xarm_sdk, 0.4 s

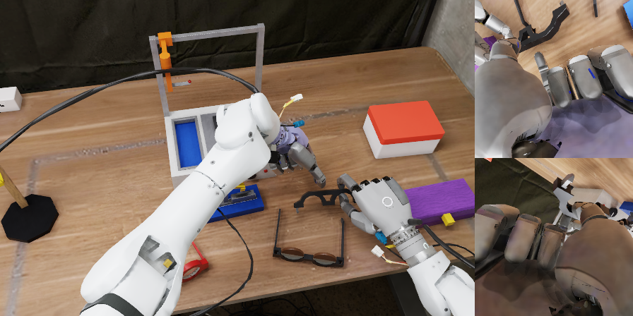R 493 -235 91, 74 12 -66, -67 12 -73, 6, tips -56 -153 225, -54 -166 226, -30 -142 132, -9 -144 128, 10 -152 121. L 509 -187 117, -66 -30 -69, 74 -11 -66, 26, tips -55 154 215, -54 190 216, -25 158 120, -4 160 116, 15 165 107. Camera 37 98 885, 59 -13 -79, -22 -98 0
right.set_servo_cartesian([492.6, -235.3, 91.1, -131.9, 10.1, -89.5])
right.set_gripper_position(55)
right.move_thumb(-56.2, -153.2, 225.3)
right.move_index(-54.5, -166.2, 226.4)
right.move_middle(-30.1, -142.0, 132.0)
right.move_ring(-9.4, -144.5, 128.3)
right.move_little(9.8, -151.6, 120.6)
left.set_servo_cartesian([508.8, -187.4, 116.9, -136.4, 17.0, 97.1])
left.set_gripper_position(234)
left.move_thumb(-55.3, 154.1, 214.9)
left.move_index(-53.8, 189.8, 216.1)
left.move_middle(-24.5, 157.6, 119.8)
left.move_ring(-3.6, 159.6, 116.1)
left.move_little(15.4, 165.4, 107.4)

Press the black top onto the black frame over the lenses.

right.set_servo_cartesian([485.1, -230.5, 89.5, -130.4, 8.4, -87.2])
right.set_gripper_position(0)
right.move_thumb(-56.4, -153.0, 225.4)
right.move_index(-54.5, -166.4, 226.4)
left.set_servo_cartesian([510.8, -193.8, 103.0, -134.7, 17.7, 99.0])
left.set_gripper_position(259)
left.move_thumb(-55.0, 154.7, 214.7)
left.move_index(-53.5, 188.9, 215.9)
